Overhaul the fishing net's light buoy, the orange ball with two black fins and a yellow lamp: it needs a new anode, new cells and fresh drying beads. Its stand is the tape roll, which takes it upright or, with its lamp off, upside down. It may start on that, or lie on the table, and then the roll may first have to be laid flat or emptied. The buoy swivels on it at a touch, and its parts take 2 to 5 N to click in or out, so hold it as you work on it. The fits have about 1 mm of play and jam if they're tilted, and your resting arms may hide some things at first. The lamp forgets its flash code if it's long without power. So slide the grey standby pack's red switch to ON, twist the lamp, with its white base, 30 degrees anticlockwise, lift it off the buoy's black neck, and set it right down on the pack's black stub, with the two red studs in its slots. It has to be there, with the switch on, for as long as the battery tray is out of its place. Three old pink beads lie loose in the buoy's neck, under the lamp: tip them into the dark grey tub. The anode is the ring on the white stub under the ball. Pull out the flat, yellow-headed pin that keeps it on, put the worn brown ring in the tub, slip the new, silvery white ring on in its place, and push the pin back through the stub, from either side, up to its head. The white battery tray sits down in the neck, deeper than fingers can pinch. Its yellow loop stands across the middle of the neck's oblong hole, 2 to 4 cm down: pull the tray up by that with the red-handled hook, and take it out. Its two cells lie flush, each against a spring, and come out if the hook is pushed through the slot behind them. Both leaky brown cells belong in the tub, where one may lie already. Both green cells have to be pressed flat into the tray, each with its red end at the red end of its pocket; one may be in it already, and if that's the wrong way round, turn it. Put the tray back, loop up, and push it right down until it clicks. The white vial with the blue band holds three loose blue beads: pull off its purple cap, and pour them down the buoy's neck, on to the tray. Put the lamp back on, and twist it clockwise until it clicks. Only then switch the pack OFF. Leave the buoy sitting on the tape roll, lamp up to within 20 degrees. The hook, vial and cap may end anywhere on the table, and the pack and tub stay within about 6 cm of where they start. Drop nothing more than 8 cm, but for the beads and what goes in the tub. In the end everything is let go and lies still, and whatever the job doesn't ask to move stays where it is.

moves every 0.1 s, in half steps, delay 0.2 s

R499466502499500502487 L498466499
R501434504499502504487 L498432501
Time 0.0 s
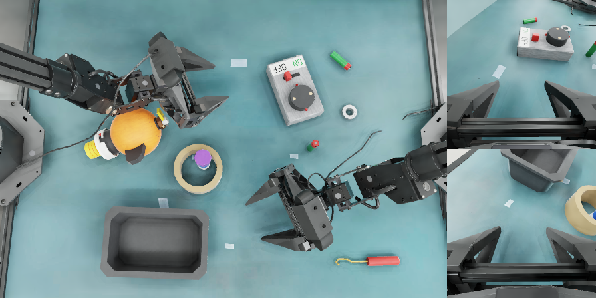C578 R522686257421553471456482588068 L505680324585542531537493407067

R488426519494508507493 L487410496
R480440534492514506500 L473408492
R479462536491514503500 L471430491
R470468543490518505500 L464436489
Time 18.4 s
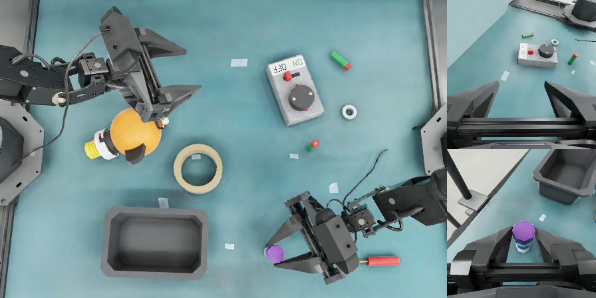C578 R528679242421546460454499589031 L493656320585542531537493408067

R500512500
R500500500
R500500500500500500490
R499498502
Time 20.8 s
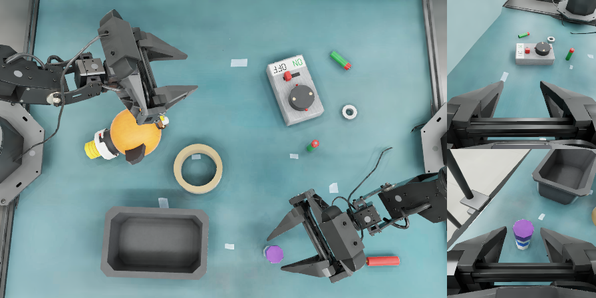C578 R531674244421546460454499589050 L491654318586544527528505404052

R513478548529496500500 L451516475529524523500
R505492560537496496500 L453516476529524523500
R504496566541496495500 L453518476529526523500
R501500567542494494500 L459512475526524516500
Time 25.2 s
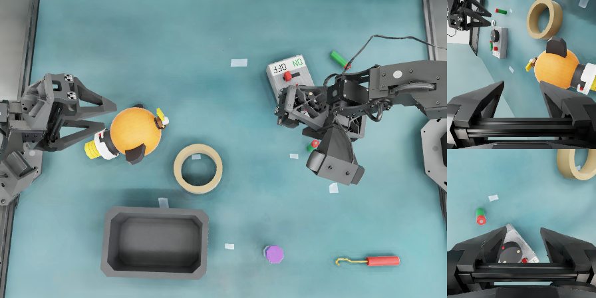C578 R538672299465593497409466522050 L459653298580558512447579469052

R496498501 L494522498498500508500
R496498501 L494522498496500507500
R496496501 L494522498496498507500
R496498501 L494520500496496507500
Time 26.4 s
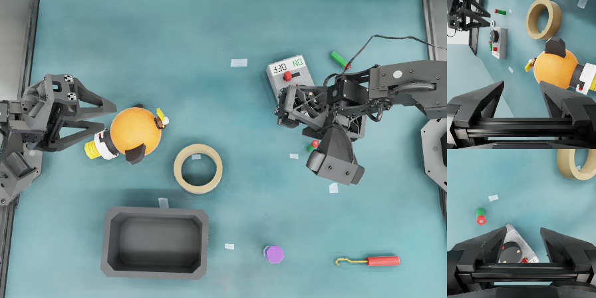C578 R538672299465593497409466522050 L459654298580559511447579469052

R499500554504478478500 L475526486519518512500
R501500573502474471500 L470530483525524516500
R503500576498472470500 L468534480528528517500
R502500571494468471500 L471536485528526519500
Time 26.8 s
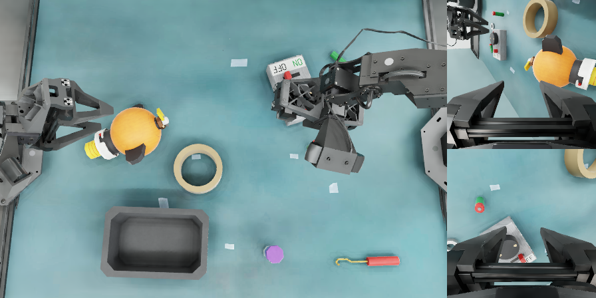C578 R538672308477597495403478507050 L456654296580560510442580486052

R502500570491468474500 L471540485529526521500
R502500570486468477500 L473540486529526523500
R504500570483468478500 L473542486529528523500
R504498566480466482500 L474544488528526525500
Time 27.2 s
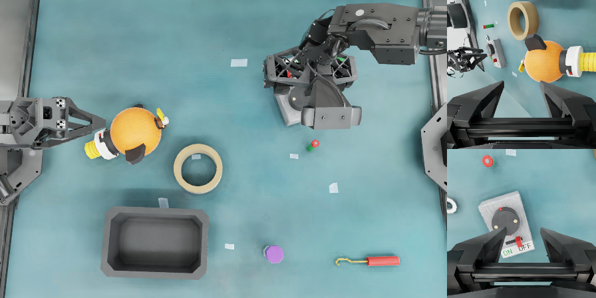C578 R539673320495599487401493486050 L453657293576564508435575511052

R504498564478466483500 L476546491529526527500
R503496540486480492500 L478550491531526530500
R501494517493492496500 L479552494530526532500
R498494501 L479550494530526534500
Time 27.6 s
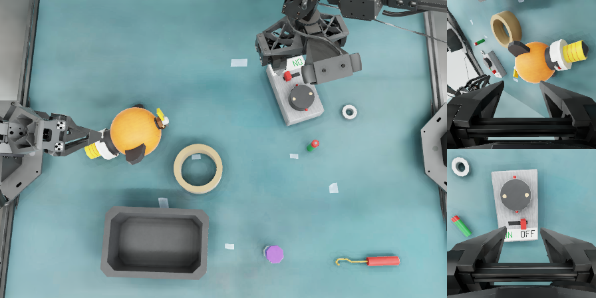C578 R540674330506597477404499471050 L450661292571570508432566532052

R497492497 L480546496528524531500
R497494495 L483540495528524531500
R497494497 L483536493529524529500
R497494497 L485532494529526529500
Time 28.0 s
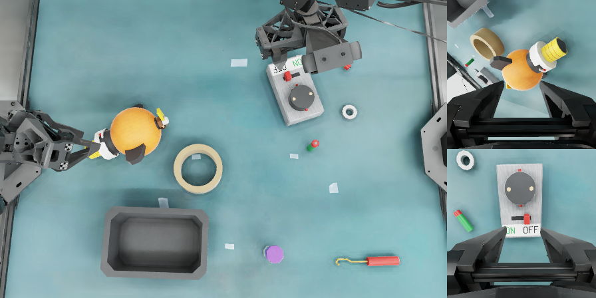C578 R540674331507597477405500470050 L448667290561579510430547554052

R497494497 L485532494529528527500
R497494495 L486532498529526527500
R497494495 L486530498531526528500
R499496496 L484530497531526528500
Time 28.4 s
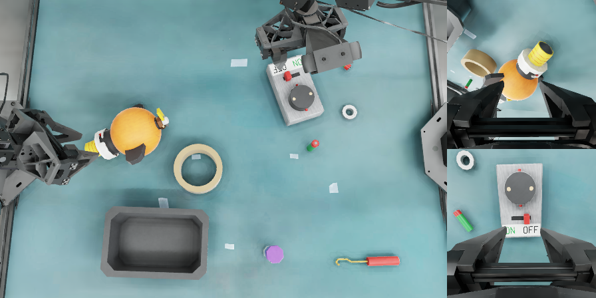C578 R540674331507597477405500470050 L446671289551585515436527572052

R499496496 L487528496529526527500
R499496496 L487522500521518521500
R497494497 L489520503520516518500
R497494497 L489520501522518519500
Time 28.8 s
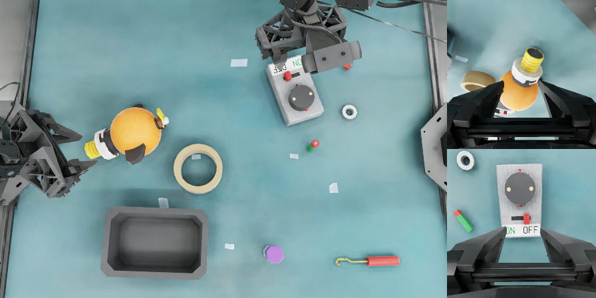C578 R540674331507597477405499470050 L444675288543588521445507583052

R497496497 L487520500522516519500
R499498496 L487520500523518519500
R499496498 L487520502525520520500
R499496498 L489518503522518519500
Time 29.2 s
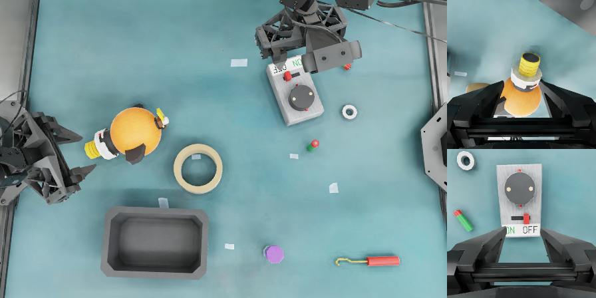C578 R540673330507597476405499470050 L443677287538589525454494589052

L490514505515510513500
R499496498 L492510506510504509500
L492508506507500506500
L492508506505500506500
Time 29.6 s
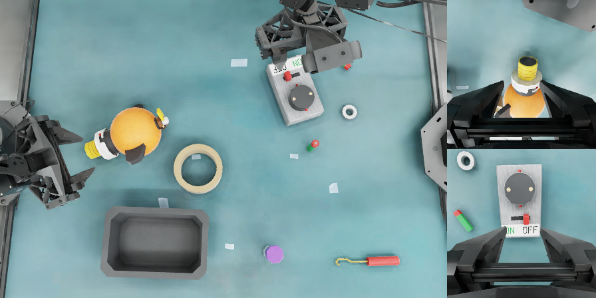C578 R540673330507597476405499469050 L443678287535589529462485591052

L492506506505500506500
L492506506505500504500
L492508506505500504500
L491508508505500506500
L491508508505500506500
L491508508505498506500
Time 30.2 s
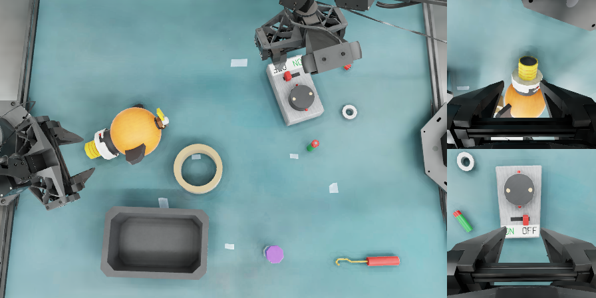C578 R540673330507597476405499469050 L443678287536589529462485591052

L491508508505498506500
L491508508505498506500
L491508508505498506500
L491508508505498506500
L491506508505498504500
L491506508505498504500
L491508508505500506500
L491508508505500506500
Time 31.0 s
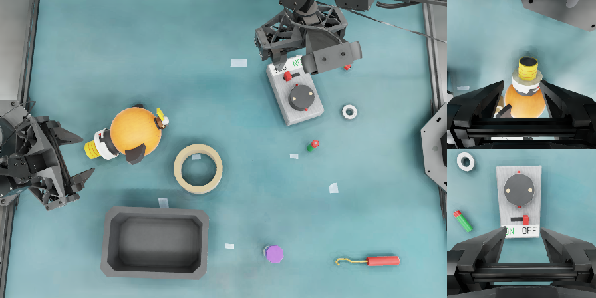C578 R540673330507597476405499469050 L443678287536589529462485591052

L491508508505498506500
L491508508505498506500
L491506508505498504500
L493508508505498504500
L491508508505498506500
L491508508505500506500
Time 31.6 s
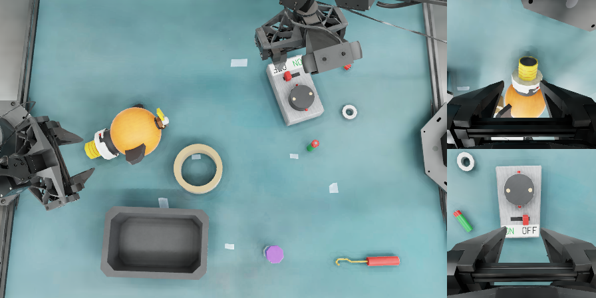C578 R540673330507597476405499469050 L443678287536589530462485591052

L491508508505500506500
R497514497500500500477 L491508508505498506500
R497526495498498499477 L491508508505498506500
R498536493498498499487 L491508508505498506500
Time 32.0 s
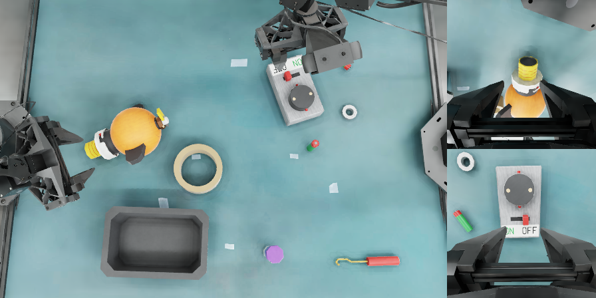C578 R540673330507597476405499469040 L443678287535589529463485591052

R501544488 L491508508505498506500
R505540491 L493508508505498504500
R507538492497498495500 L493508508505498504500
R506536495 L493506508505498506500
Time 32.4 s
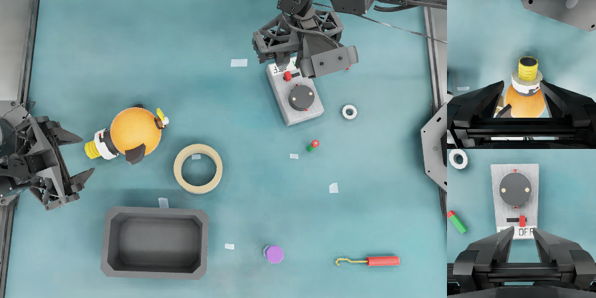C578 R538676329505597477405497468027 L443678287535589530463485591052

R507536496497500495500 L491508508505500506500
R508536494495500494500 L491508508505498506500
R508534494 L491508508505498506500
R507536496 L491508510505498506500
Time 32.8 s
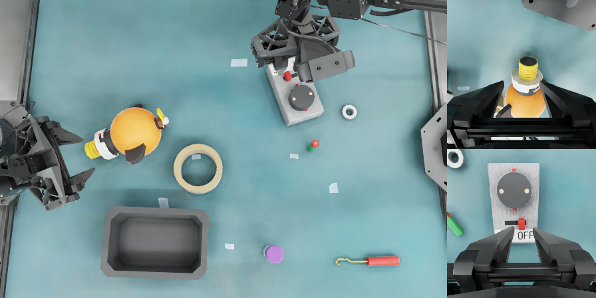C578 R538679329505597477405497468027 L443678287536589529463485591052

R507530496 L491508508505498506500
R509524497 L491508508505500504500
R509520497 L491508508505498504500
R509518497 L491508508505500506500
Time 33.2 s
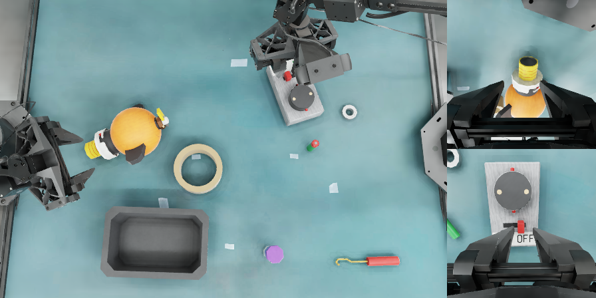C578 R538682329505597476405497468027 L443678287535589529463485591052

R509518497 L491508508505500506500
R509518498 L491508508505498506500
R509518498 L491508510505498506500
R509518497 L491508508505498506500
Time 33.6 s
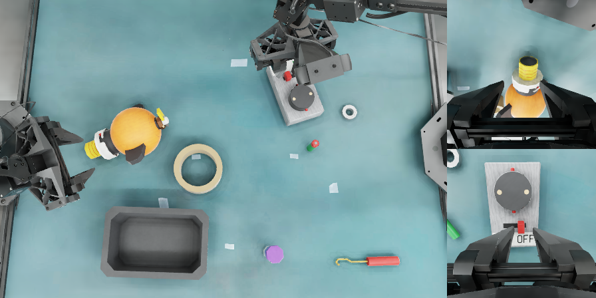C578 R538682329505597476405497468027 L443678287536589529463485591052

R509520497 L491508508505498506500
R509518497 L491508508505498506500
R509518497 L491508510505498504500
R509518497 L491508510505498504500
R509518497 L491508510505498506500
R509518497 L491508508505500506500
R509518497 L491508508505498506500
R509518497 L491508508505498506500
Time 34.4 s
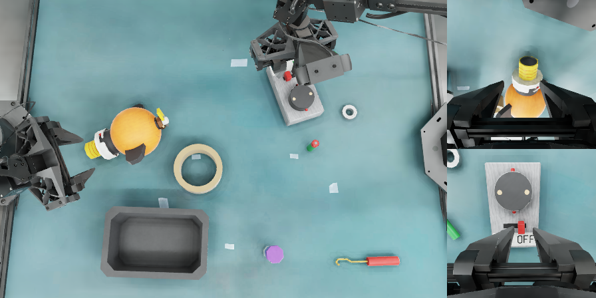C578 R538682329505597476405497468027 L443678287536589529462485591052

R509516498 L491508510505498506500
R507514498 L491508510505498506500
R507512498 L491508508505500506500
R506512500 L491508508505498504500
R507510498 L491508510505498504500
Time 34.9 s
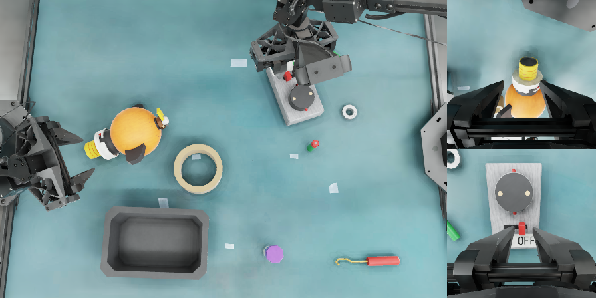C578 R539682329506597476405498468027 L443678287535589529463485591052

R504510499 L491508510505498506500
R506512500 L491508508505500506500
R506512500 L491508508505500506500
R504510499 L491508510505498506500
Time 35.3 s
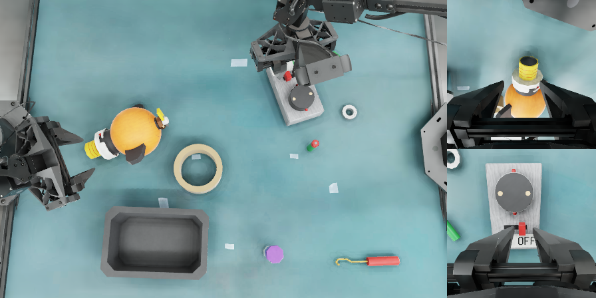C578 R539682329506597476405498468027 L443678287536589529462485591052

R504510499 L491508510505498506500
R512512501 L491508510505498506500
R520512504 L491508508505500506500
R524510505 L491508508505500506500
R526508510 L491508510505498504500
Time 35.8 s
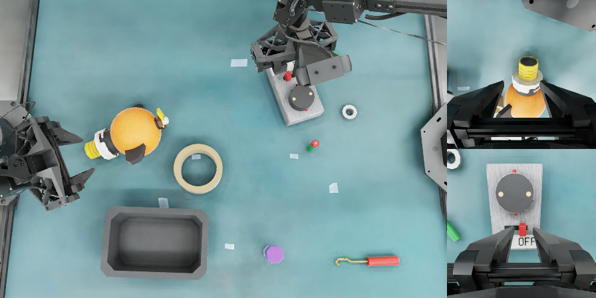C578 R540684328507597475406499467027 L443678286535589529463485592052

R526504512 L491506510505498504500
R524500511 L491508510505498506500
R526502512 L491508510505498506500
R526502512 L491508510505498506500
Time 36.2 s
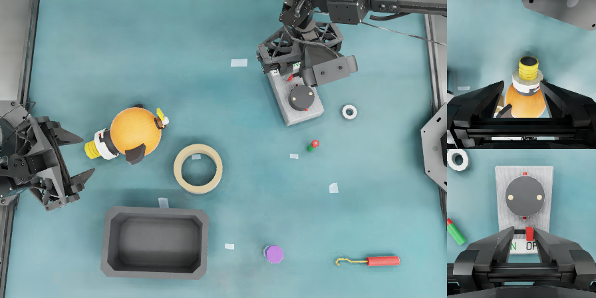C578 R543684329507597475406499467027 L443678286536589529463485592052

R521500513 L491508510505498506500
R520502510 L491508510505498504500
R522502511 L491508508505498504500
R520500510 L491508510505498506500
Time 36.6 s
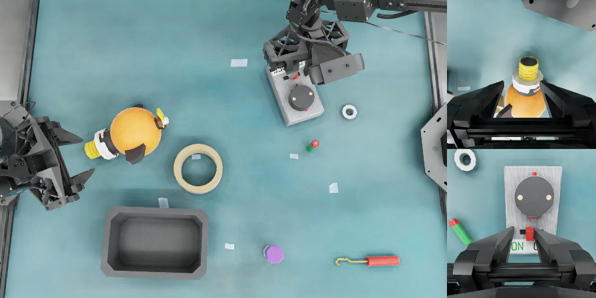C578 R545685330507597475406498467027 L443678286536589529463485592052

R516500509 L491508510505500506500
R512500508 L491508508505498506500
R512500508 L491508510505498506500
R512500508 L491508510505498506500
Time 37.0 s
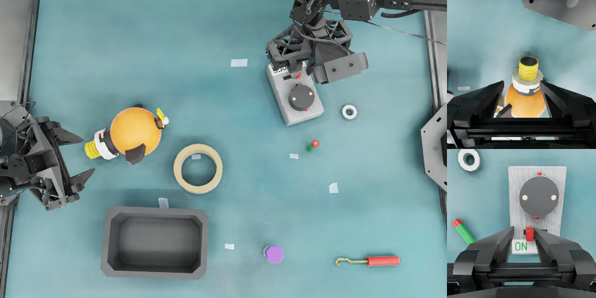C578 R546685330507597475406498467027 L443678286536589529463485592052

R510502507 L491508510505498506500
R510502507 L491508508505498504500
R510500507 L491508508505498504500
R510500507 L493506510505498506500
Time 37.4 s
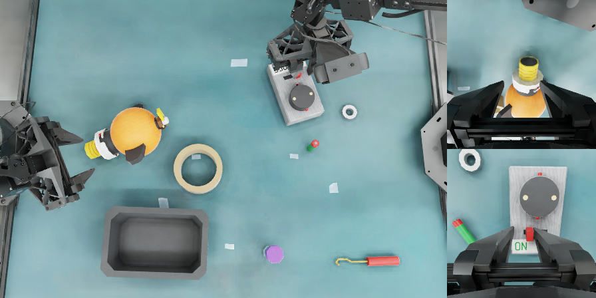C578 R546685330507597475406498467027 L443678286536589529463485592052

R510502507 L491508510505500506500
R508502507 L491508508505500506500
R508502507 L491508508505498506500
R508502507 L491508510505498506500
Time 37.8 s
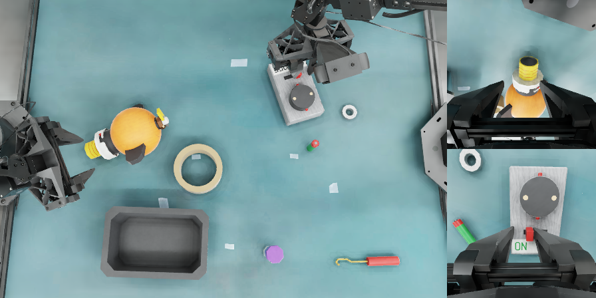C578 R547685330507597475406498467027 L443678286536589529463485592052

R508502507 L491508510505498506500
R508502507 L491508510505498504500
R508500507 L491508508505498504500
R506500508 L493506508505498504500
R508500507 L491508510505498506500
R507502506 L491508508505498506500
R507502506 L491508508505498506500
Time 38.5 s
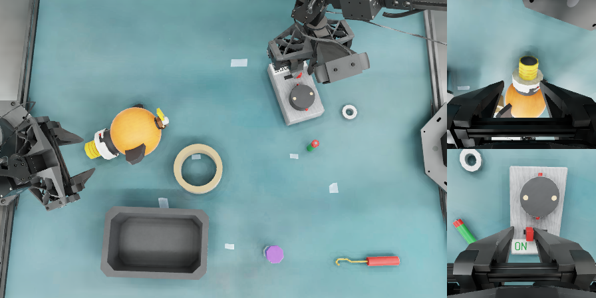C578 R547684330507597475405498467027 L443678286536589529463485591052

R507502506 L491508508505500506500
R507502506 L491508510505498506500
R507502506 L491508510505498506500
R508502507 L491508510505498506500
R507502506 L491508508505498506500
R507502506 L491508508505498506500
R507502506 L495514517505500504500
R507502506 L498522529506502502500
R507500506 L494522527508502502500
R507502506 L487520523508500507500
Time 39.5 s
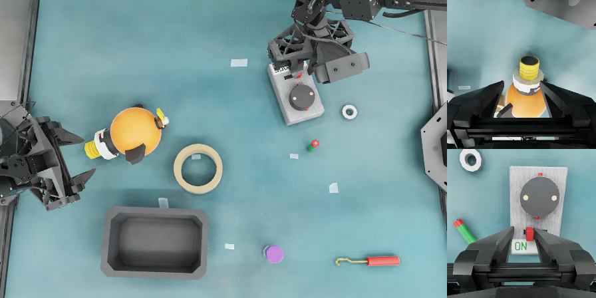C578 R547684330507597475406498467027 L444678287538588528464486592052

R509502505 L484516518508498509500
R507502506 L483514516506498508500
R507502506 L483514516507498506500
R507502506 L483514516507498506500
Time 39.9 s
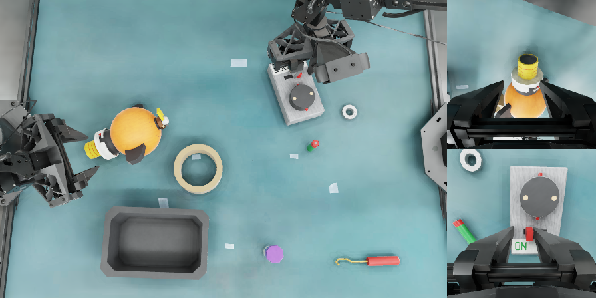C578 R547684330507597475406498467027 L445679288538588529465485592052

R507502506 L483514516506498508500
R507502506 L483514516506498508500
R507502506 L483514514507496506500
R507502506 L485514514507496506500
R507502506 L485514514506498508500
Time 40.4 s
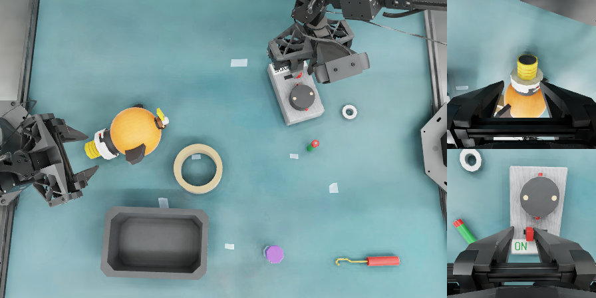C578 R547684330507597475406498467027 L445679288538588529464485592052

R507502506 L483514514506498508500
R507502506 L483514514506498508500
R507502506 L483512514507498506500
R507502506 L483512514507498506500
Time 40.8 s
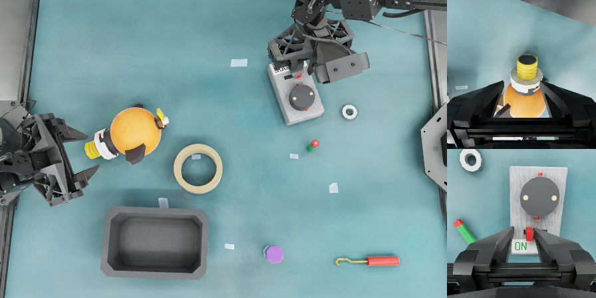C578 R547684330507597475406498467027 L444679288538588529464485592052

R507502506 L483514514506498508500
R507502506 L483514514506498508500
R507502506 L483514514504498507500
R507500506 L485512514505498506500
R507502506 L486512513507498506500
R507502506 L483514514507498506500
R507502506 L483514514506498508500
R507502506 L483514514506498508500
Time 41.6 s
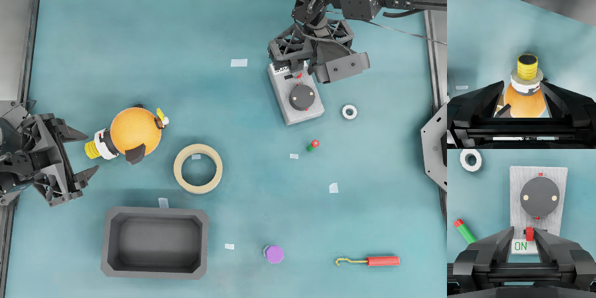C578 R547684330507597475406498467027 L445679288538588529464485592052

R505500504 L483512514506498508500
R507502506 L485514514507498506500
R507502504 L484516518502496521500
R507502504 L483520522498494535500
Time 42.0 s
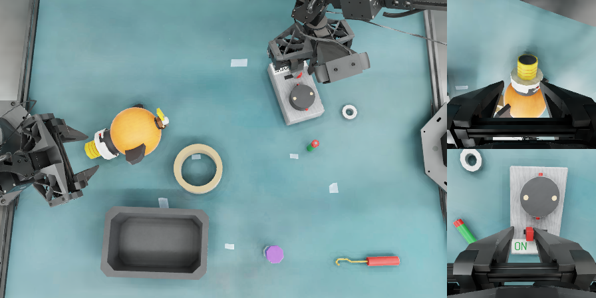C578 R547684330507597475406498467027 L445679288538588529464485592052

R507502506 L486520527494486540500
R505502506 L487518521492484541500
R505502506 L489522517494486536500
R507502506 L489526516495490530500
